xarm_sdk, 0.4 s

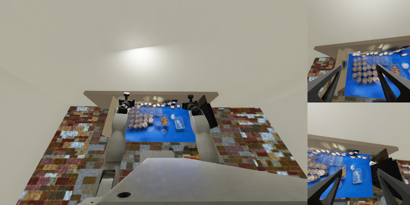R 585 -281 662, 76 -8 -65, 2 -99 15, 89. L 600 304 682, 79 9 -61, -1 -99 -16, 89. Base. Camera 160 58 1399, 50 0 -86, 0 -100 0
right.set_servo_cartesian([585.2, -281.3, 661.7, 166.7, -48.4, 11.3])
right.set_gripper_position(840)
left.set_servo_cartesian([600.3, 304.0, 682.1, -165.3, -50.9, -12.3])
left.set_gripper_position(844)
base.move(0.0, 0.0, 0.0)

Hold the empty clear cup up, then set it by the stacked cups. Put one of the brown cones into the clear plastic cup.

left.set_servo_cartesian([600.3, 304.3, 682.1, -165.2, -50.9, -12.4])
base.move(19.7, 0.8, -0.1)
